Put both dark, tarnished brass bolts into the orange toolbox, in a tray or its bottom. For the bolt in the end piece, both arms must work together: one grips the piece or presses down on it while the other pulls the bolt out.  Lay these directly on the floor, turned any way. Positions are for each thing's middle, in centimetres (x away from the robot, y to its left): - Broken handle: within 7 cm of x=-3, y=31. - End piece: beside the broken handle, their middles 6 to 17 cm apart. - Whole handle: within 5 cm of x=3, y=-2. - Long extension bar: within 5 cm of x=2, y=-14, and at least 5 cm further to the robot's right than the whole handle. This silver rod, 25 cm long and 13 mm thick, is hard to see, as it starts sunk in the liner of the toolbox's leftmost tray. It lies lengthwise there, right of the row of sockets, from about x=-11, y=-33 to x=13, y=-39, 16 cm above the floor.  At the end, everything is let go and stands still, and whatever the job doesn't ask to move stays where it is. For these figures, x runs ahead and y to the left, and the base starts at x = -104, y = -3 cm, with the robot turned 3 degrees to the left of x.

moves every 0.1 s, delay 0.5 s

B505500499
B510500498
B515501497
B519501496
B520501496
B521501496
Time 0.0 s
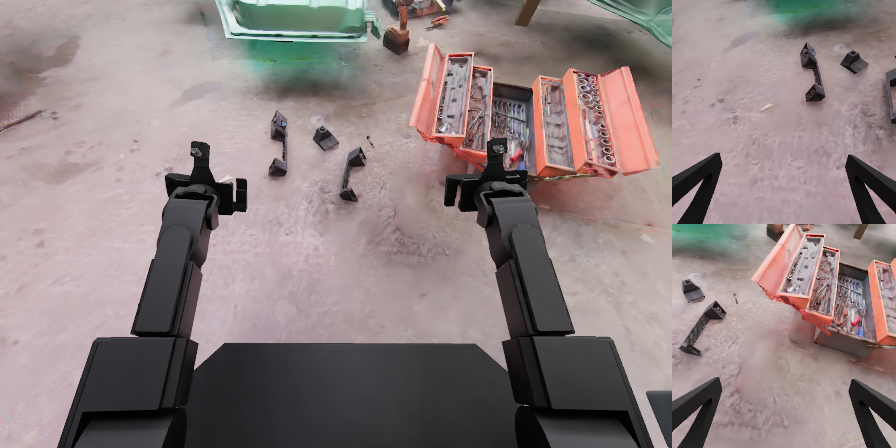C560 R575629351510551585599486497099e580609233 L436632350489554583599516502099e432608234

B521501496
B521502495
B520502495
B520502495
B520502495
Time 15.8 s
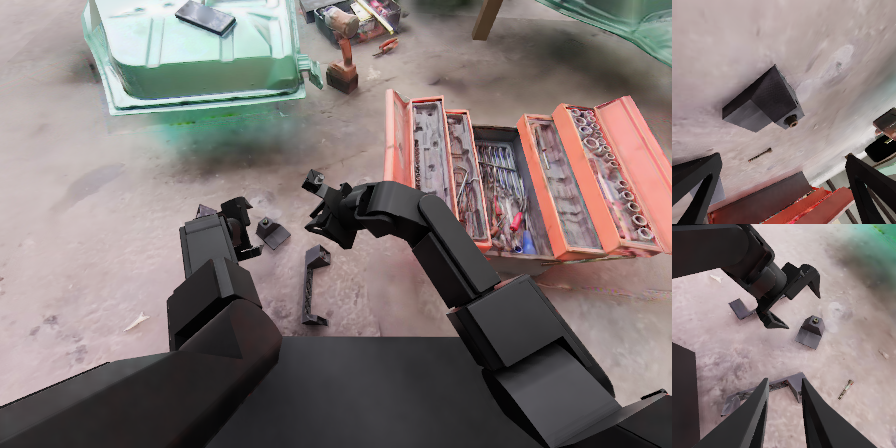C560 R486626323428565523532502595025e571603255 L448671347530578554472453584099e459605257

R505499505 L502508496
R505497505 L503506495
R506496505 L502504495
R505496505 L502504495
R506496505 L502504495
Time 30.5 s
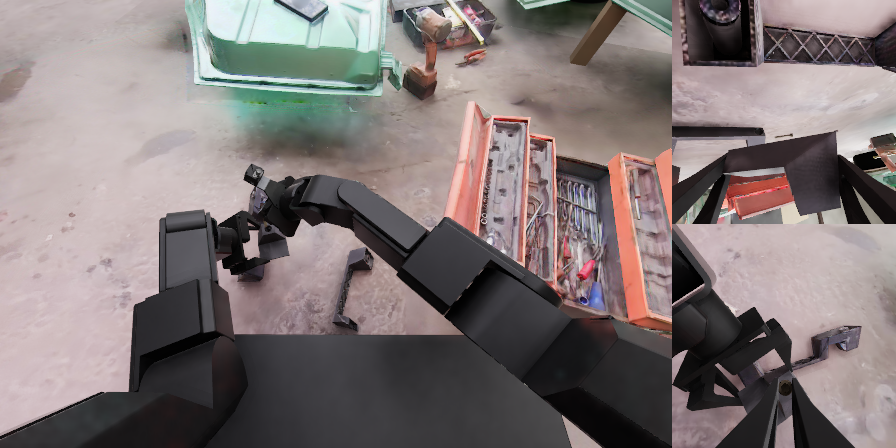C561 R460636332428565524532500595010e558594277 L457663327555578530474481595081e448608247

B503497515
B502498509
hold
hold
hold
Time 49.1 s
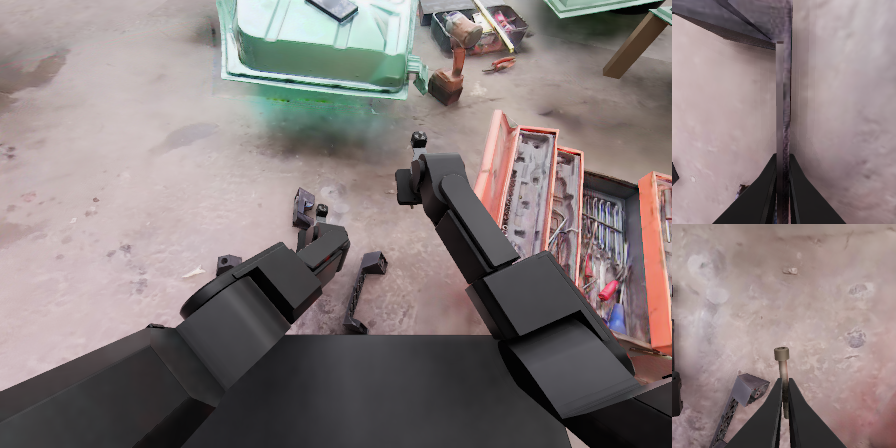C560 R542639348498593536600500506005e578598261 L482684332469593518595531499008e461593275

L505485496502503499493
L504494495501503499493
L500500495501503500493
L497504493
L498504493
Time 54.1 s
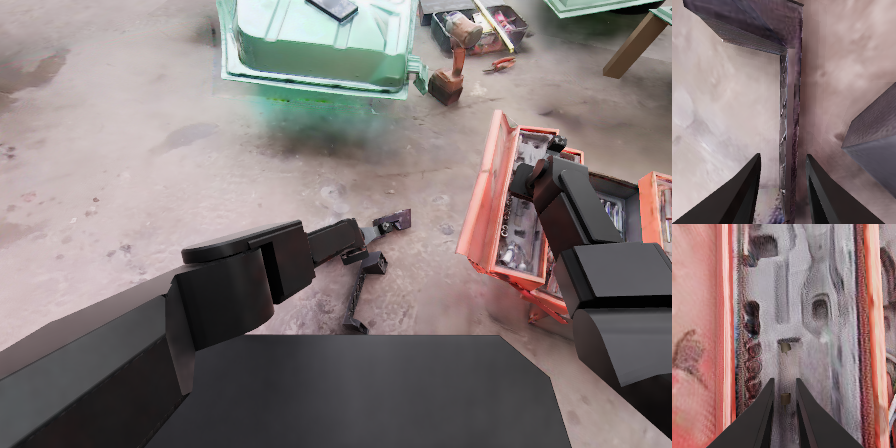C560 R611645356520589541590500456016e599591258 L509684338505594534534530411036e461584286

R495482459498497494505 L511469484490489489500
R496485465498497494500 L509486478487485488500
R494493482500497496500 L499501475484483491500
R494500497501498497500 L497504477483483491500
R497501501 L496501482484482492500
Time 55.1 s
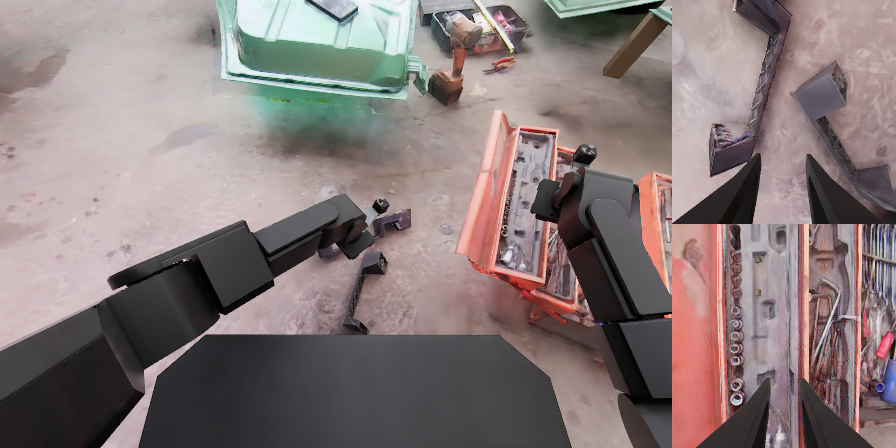C560 R607630331527590533590489459023e606593239 L509662326514599506567495426036e442588280

R505497501 L499502481486484491500
R503498501 L498504485487485492500
R502498501 L500507497492491496500
R501499501 L503511503497497499500
L502510502
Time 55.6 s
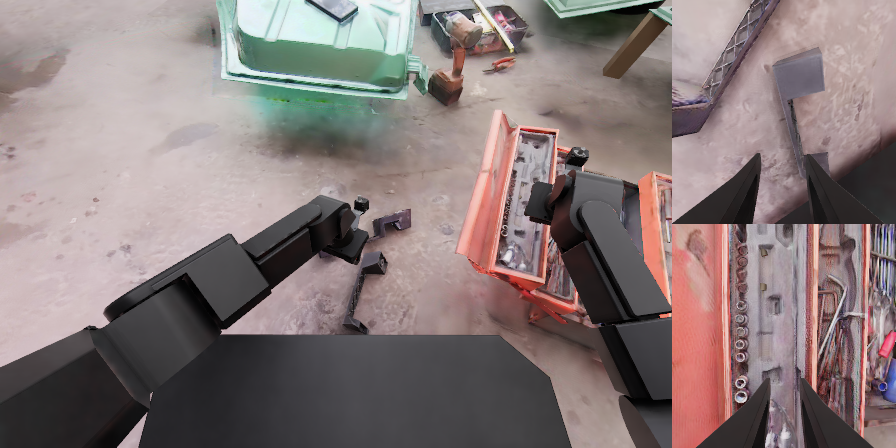C560 R606631330527590533591487459023e606593239 L509662315531593484584465459036e441593272

Re506496502 L503503502
Re506496501 L502499504
L501499504
L501499504
L502499504
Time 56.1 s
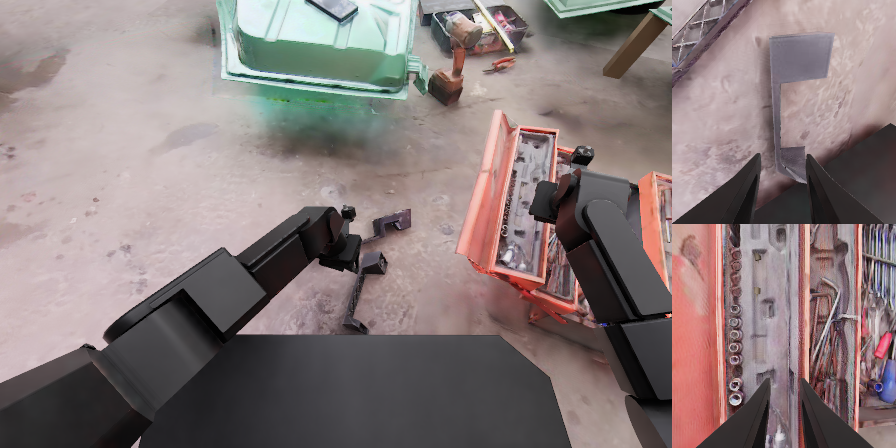C560 R607630330528590533590487459023e607592239 L509666312537590478586458472036e441596268

L502498504
L501499502
hold
hold
hold
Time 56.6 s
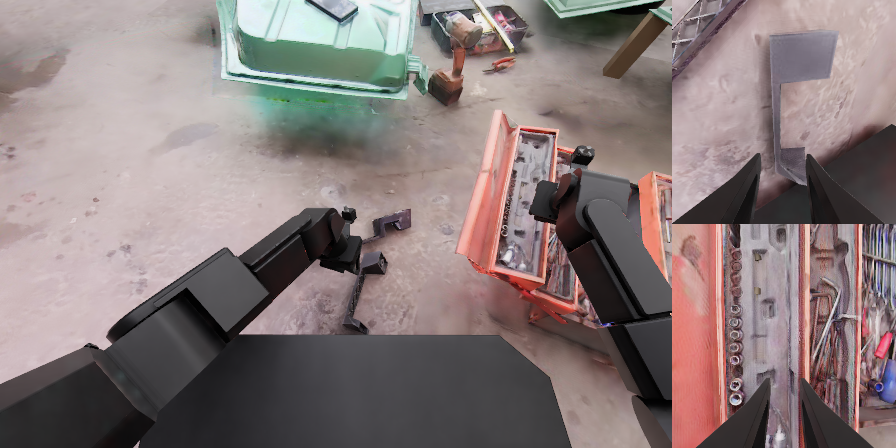C560 R607630330527590533590488459023e609591239 L509666313537590478586458472036e442596269

hold
R500507500 L501507499
R501513500 L503513499
R501531497 L507527495499501500500
R501546494 L511536494499502501500
R499550490496501502500 L508536492498502503500
R499545489496501501500 L505532490498502503500
R501536487495502501500 L500524493499501503500
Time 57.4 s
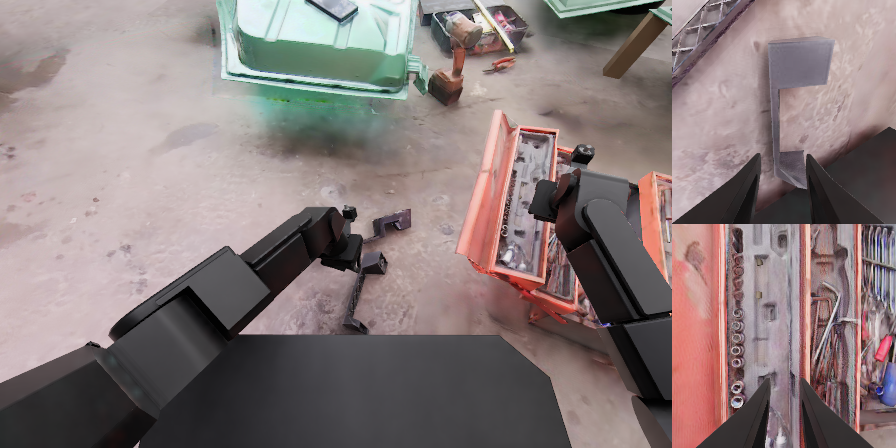C560 R608630332528589536590488459023e608592239 L510668313538590479586457472036e444595270

R500530488495502502500 L497519494498501503500
R499523490496501502500 L498512497499502502500
R498519490496501501500 L499508498
R499516491497501501500 L500505498
R498516492497501501500 L500505497
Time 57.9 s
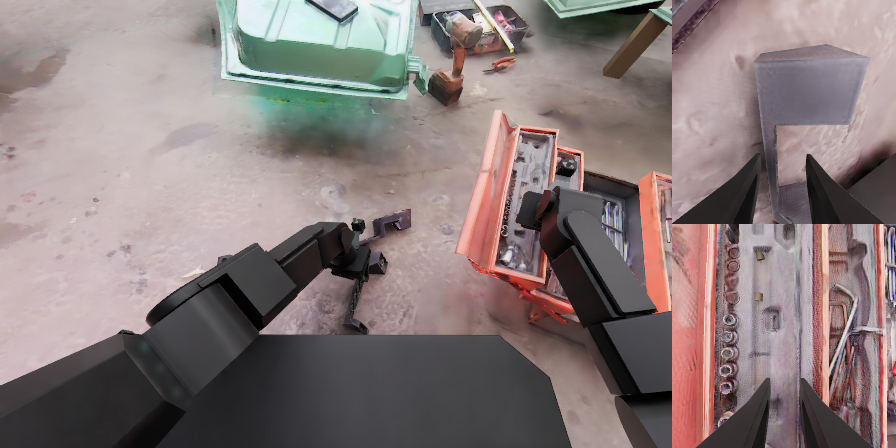C560 R609643333529588538590487459023e605593240 L515681312539589479585456471036e453594273

R498516491497501502500 L500505498501502501490
R498515491497501502500 L500504498501502502490
R498514492497501501493 L500503499500502502483
R498514491497501501493 L501502499500502501489
R498514492497501501489 L500501499501502501489
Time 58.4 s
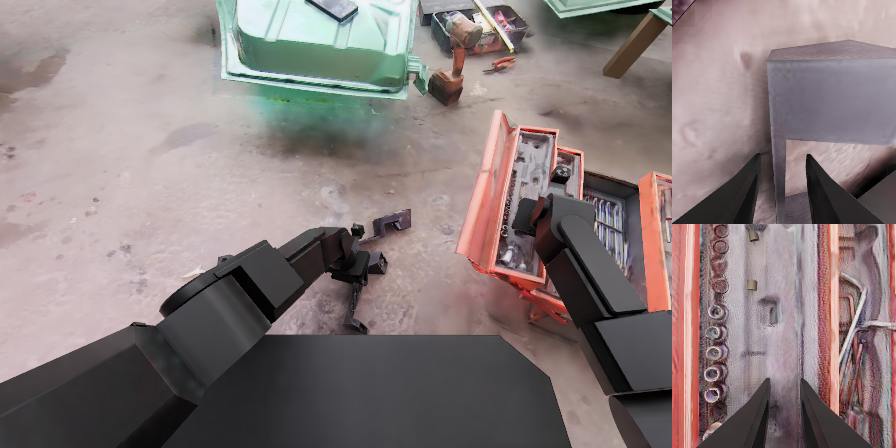C560 R609646333529588537590487459023e604594240 L515684311539589477585456472036e457593275

R499513492497501501494 L499500499501502501494
R499513492497501501489 L500499498501502501491
R499513492497501501490 L501497499501501500492
R499508492497501501491 L503492498501501499493
R499504492497500501491 L500488498501501500493
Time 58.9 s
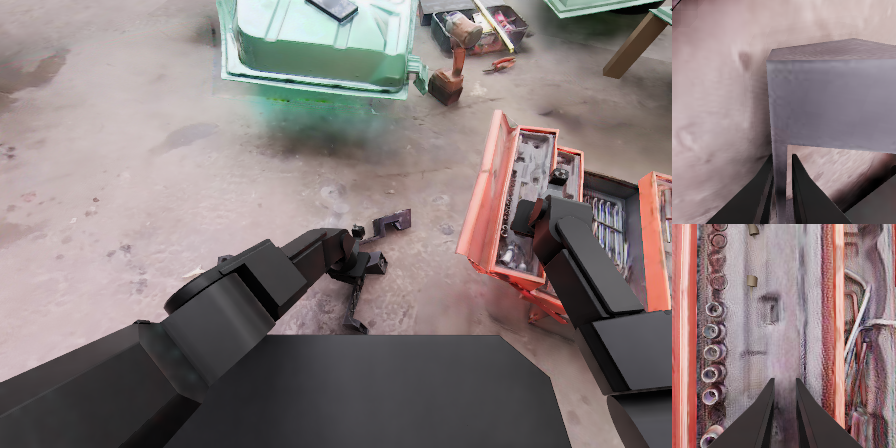C560 R609647333529588537590488459011e604594240 L515685311538590477585456471010e458593276

R499497494 L499483495e479506492
R500489495 L500479493e477506490
R500481497 L502480494502504498493
R502472499 L505482494502502497493
R504468501 L503492492
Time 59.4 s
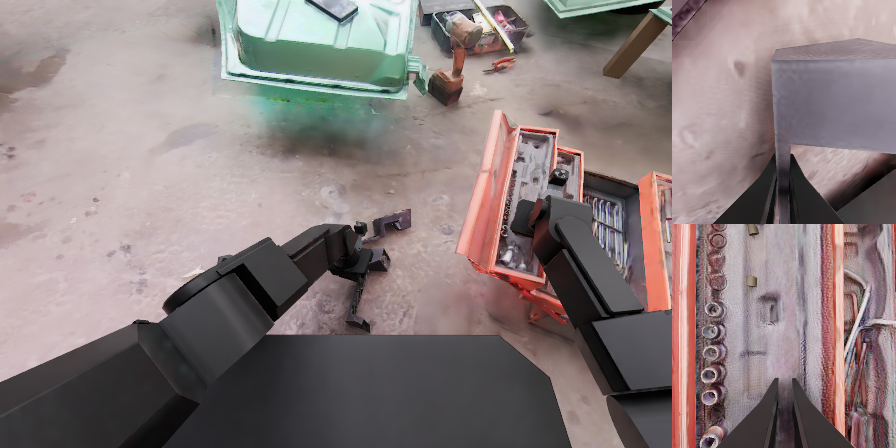C560 R608647332528589536590488459010e604594240 L516680313537590478586458472008e455593275

R504467502 L501499492
R504473502 L498504492
R500500500500500500500 L500500500
R500500500
R501500498
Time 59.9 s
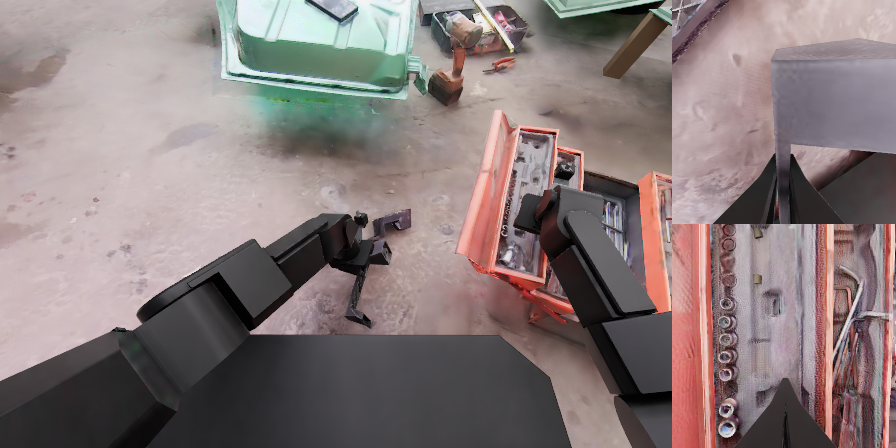C560 R607639331527591533590489459000e606593239 L517672313537590479585458470008e449594274

R501498501 L498501499
L498501499
hold
hold
hold
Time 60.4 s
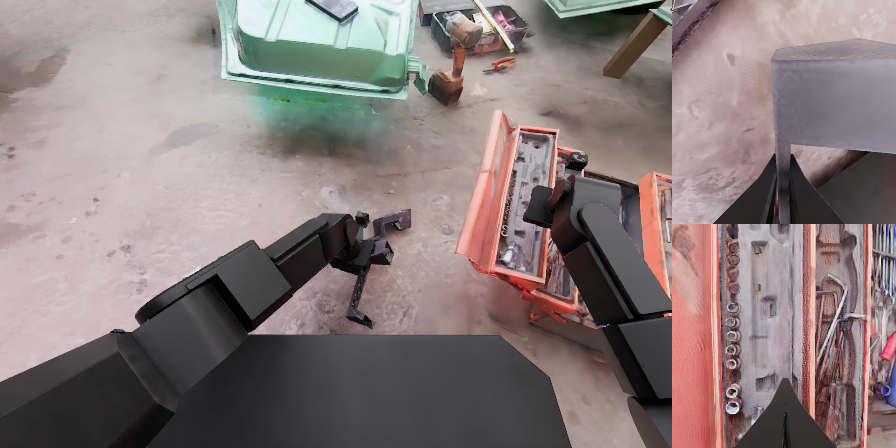C560 R607635330527591533590488459000e608592239 L517672313537590478585457470008e449594273

R501504499500499500519 L500502499
R500509497499499500519
R500518495498499500519
R500526495498500500507
R500534493497501501500
R496538493496500502500
R496533492496500502500
R498526492497501501500
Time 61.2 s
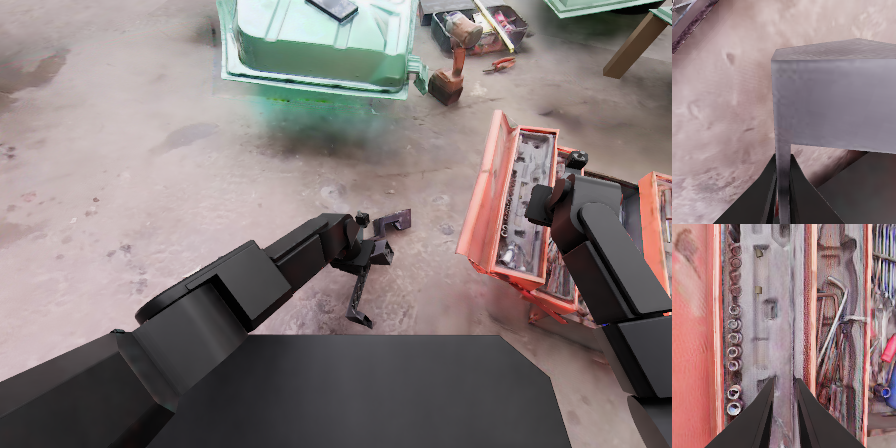C560 R608635332528589535591487460022e607592240 L517672313537590478585457469008e449594273

R498518494
R497516494
R497513494
R497512494
R497511495
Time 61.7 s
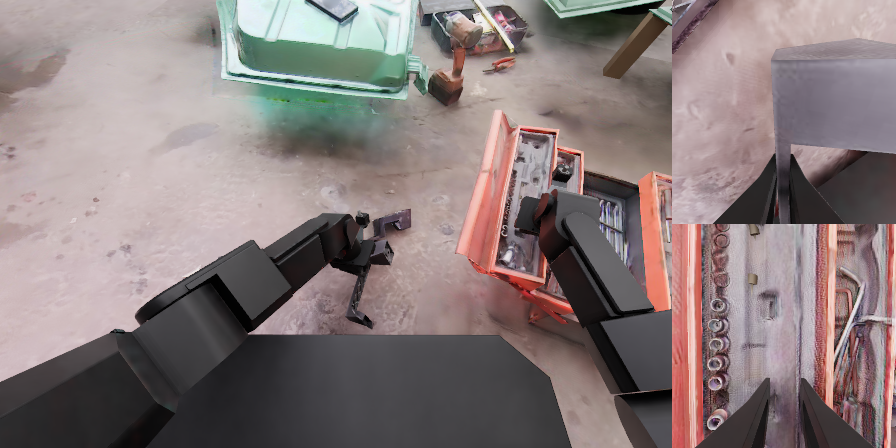C560 R609646332528590534591487460023e605593240 L517672313537590478585457469008e449594273

R496511495
R496510495498500502494
R496510495498500502494
R497510495499500502489
R497510495499500501492
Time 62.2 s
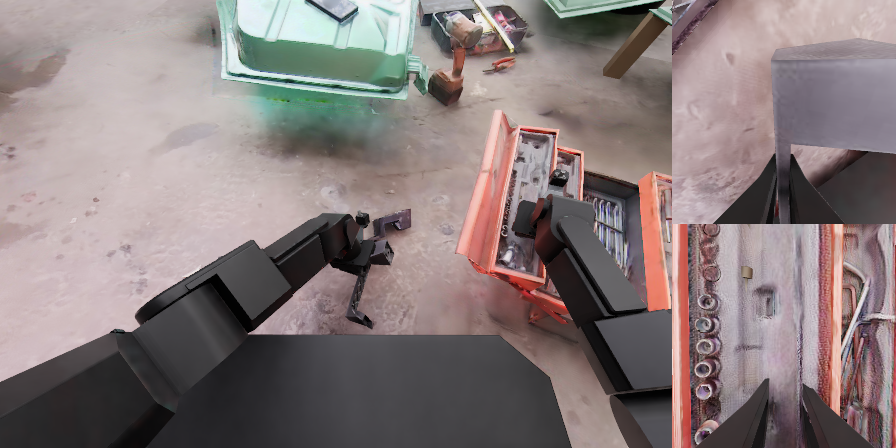C560 R609648331529590534590486460023e604594240 L517672313537590478585457469008e449594273

R498509494498501501487
R499509494498501501489
R499509495498500501490
R499509494498500501490
R499509494
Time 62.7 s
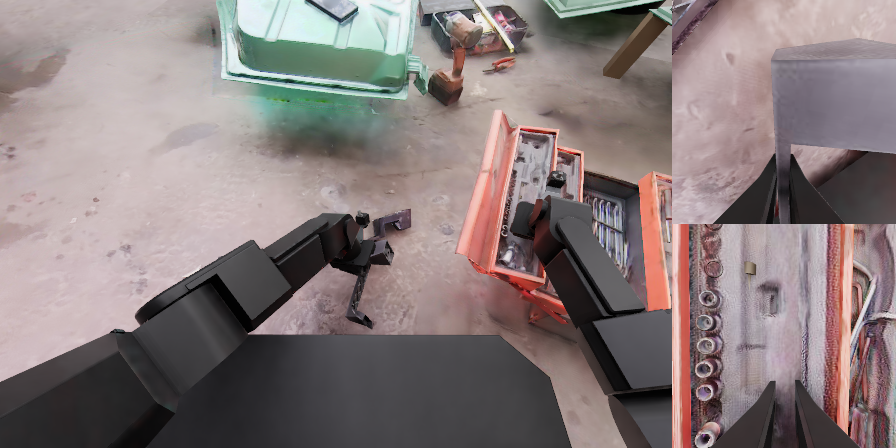C560 R608649332527590534591487460012e604594240 L517672313537590478585457469008e449594273

R499509494
R499509494
R499509494
R499509494
R499509494
R499509494
R499509494
R499504494
R499499494
R499490495
R499483496
R498478497
R499475498
R499470500
R500467501
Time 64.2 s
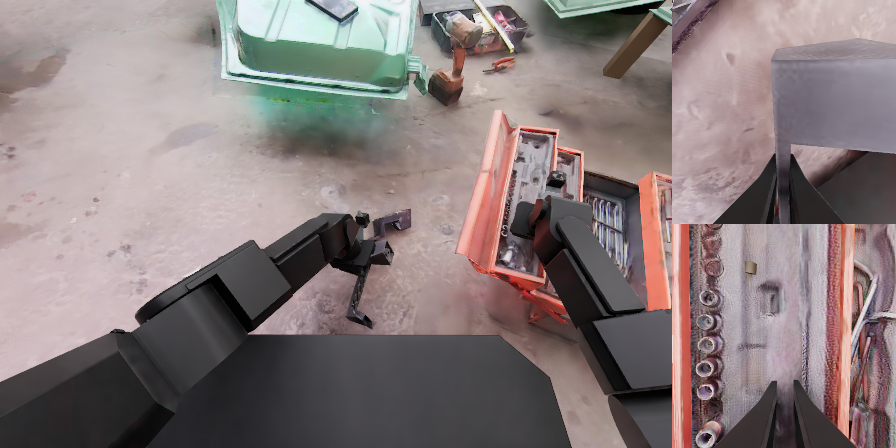C560 R608648331527590533591488459011e604594240 L517672313537590478585457469008e449594273

R501470503
R502474505503499498490
R503481505503499498490
R503485506503499498490
R503487506503499498490
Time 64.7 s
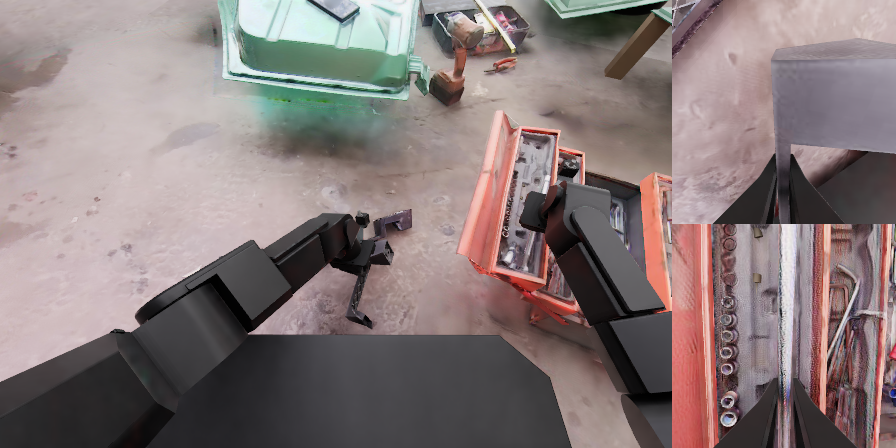C560 R607638330525592530591488459011e607592240 L517672313537590478585457469008e449594273

R503488506503499498490
R503487506503499498490
R503488506503499498490
R503489505503499498490
R502493503
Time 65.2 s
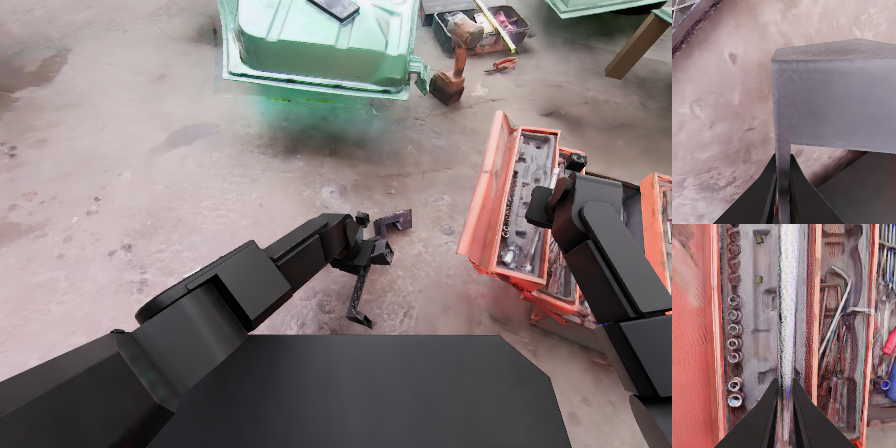C560 R607635329525592529591488459011e608591240 L517672313537590478585457469008e449594273

R501497502
hold
hold
hold
hold
R501499502499500501490
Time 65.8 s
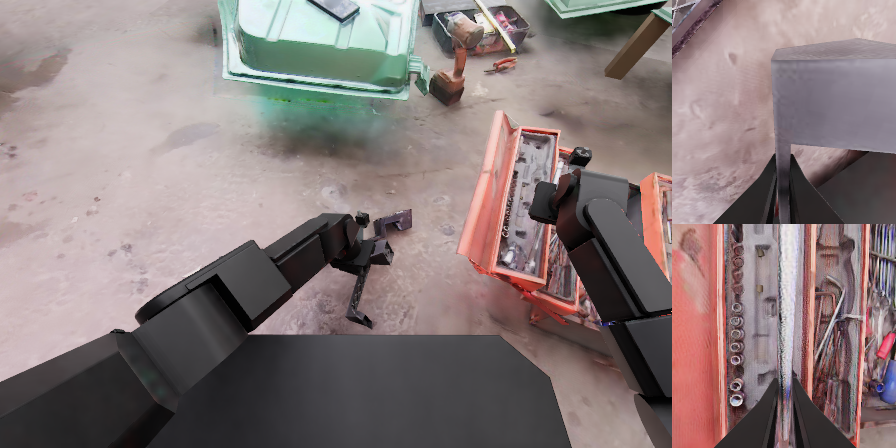C560 R607632330526591531591488460011e609590240 L517672313537590478585457469008e449594273

R501498504498501502490
R502494510497501503490
R502494512495501504490
R504495513494502505490e509486523
R504497512493502505490e510484523
R507496511493502504490
R504497512494502506490
R502500508495501504490
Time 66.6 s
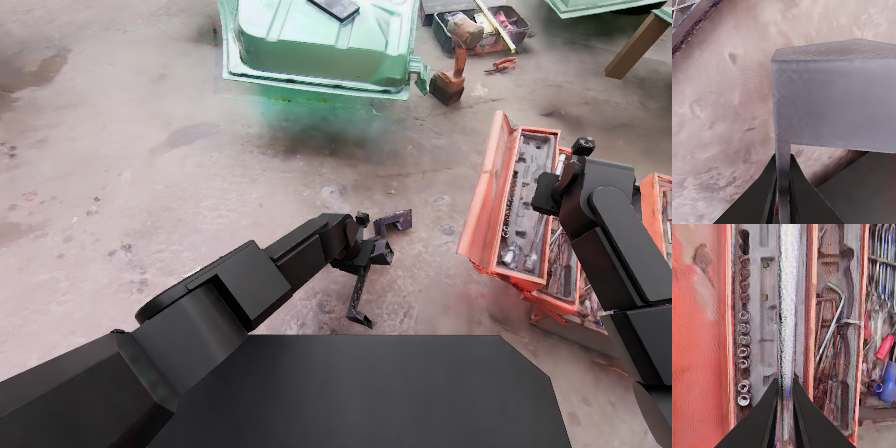C560 R607627335523593528591490460011e610588246 L517672313537590478585457469008e449594273

R503502505495502503490e508486513
R501506500496501502490e508489508
R506504499
R503506498
R502506498
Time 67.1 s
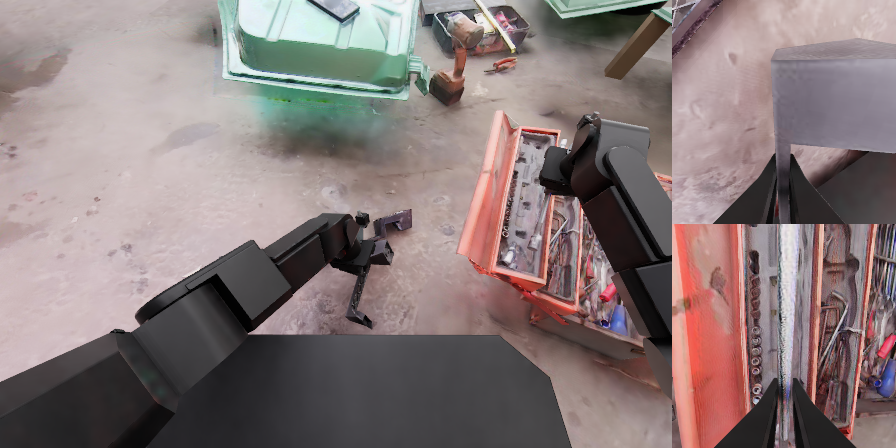C560 R608622341516596521591494459011e613582255 L517672313537590478585457469008e449594273

R502506498
R502506498
R501505498
R499504499
R499503499
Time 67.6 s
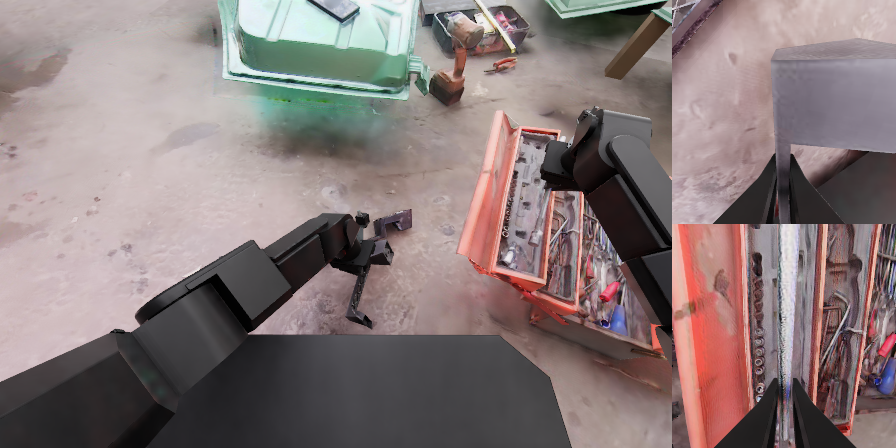C560 R608622342516597519591493460011e615580257 L517672313537590478585457469008e449594273

R499503499
R499502499
R498502499
R498502500
R499502500
